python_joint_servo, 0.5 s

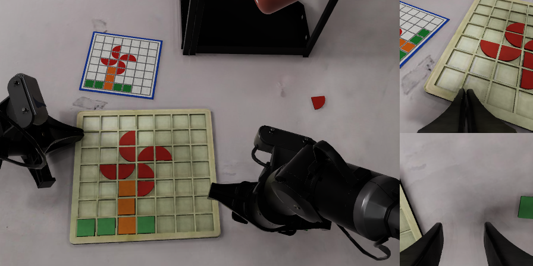R joints 38 89 -37 -12 34 63, 214 -159 39, 20 -2 -98, -27 -96 -4, 38. L joints -3 124 -45 78 -52 -27, 348 119 15, 30 -77 -56, -93 -37 1, 0. Camera 5 -1 702, 45 -10 -89, -3 -99 10
right.servo_j([0.658, 1.556, -0.650, -0.202, 0.590, 1.099])
right.gripper.move(0.038)
left.servo_j([-0.048, 2.164, -0.777, 1.358, -0.914, -0.463])
left.gripper.move(0.000)

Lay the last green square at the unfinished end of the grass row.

right.servo_j([0.494, 1.491, -0.516, -0.247, 0.506, 1.041])
left.servo_j([-0.052, 2.194, -0.761, 1.372, -0.844, -0.467])
